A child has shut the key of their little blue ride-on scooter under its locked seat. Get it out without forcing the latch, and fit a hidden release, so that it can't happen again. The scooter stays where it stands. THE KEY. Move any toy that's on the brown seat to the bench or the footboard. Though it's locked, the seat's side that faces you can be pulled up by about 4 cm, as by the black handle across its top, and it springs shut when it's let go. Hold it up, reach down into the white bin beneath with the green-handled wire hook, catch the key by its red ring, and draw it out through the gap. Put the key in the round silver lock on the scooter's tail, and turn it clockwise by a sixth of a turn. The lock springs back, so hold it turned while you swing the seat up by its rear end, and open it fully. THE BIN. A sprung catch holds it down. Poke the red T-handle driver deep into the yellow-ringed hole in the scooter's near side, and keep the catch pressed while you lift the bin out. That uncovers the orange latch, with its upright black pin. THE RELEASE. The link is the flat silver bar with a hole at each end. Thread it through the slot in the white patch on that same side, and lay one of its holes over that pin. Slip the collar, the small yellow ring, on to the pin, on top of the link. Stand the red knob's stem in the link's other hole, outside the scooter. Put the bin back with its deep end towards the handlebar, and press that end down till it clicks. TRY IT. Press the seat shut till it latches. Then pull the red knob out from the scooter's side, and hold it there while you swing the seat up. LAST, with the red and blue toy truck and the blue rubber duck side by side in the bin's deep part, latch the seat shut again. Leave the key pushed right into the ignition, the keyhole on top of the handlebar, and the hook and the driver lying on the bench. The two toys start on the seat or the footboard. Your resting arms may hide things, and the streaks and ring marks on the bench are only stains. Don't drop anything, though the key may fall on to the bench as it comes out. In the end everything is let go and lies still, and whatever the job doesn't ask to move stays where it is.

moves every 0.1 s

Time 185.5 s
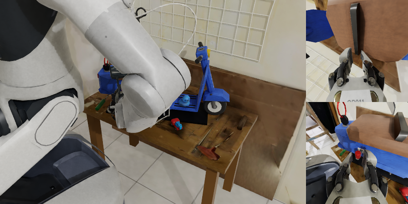C533 R467637486480523595598499521030e497567373 L491622513541591492411541520024e418504540

R502498501 L503507500
R501498501 L502505500
R501498502 L501503501
R501498501
R501498501
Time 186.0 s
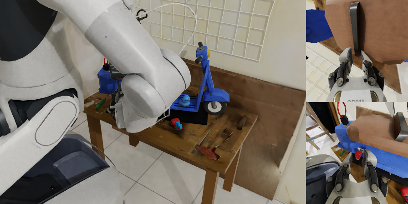C533 R467637486480523595598499521030e497567373 L491623513541591492411541520024e419505540

R502498501
R502498501
R501498501
R501498502
R501498501
R501498501
R502498501
R502498501
R501498501
R501498502
R501498501501500500477 L500500500500500500476
R502498501501500500477 L500500500500500500476
R501498501500500500487 L500500500500500500486
R501498502500501500491 L501499500500500500486
